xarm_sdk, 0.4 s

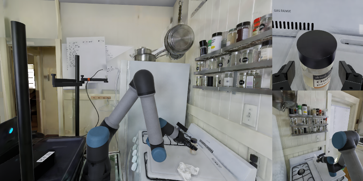R 610 10 94, 83 -10 -54, -12 -99 0, 58. Camera 66 -604 512, 21 97 -8, 98 -21 5
arm.set_servo_cartesian([610.3, 10.0, 93.6, 179.7, -57.2, -6.7])
arm.set_gripper_position(580)

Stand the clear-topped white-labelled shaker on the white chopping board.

arm.set_servo_cartesian([603.4, 10.1, 99.6, 180.7, -57.0, -7.5])
arm.set_gripper_position(582)
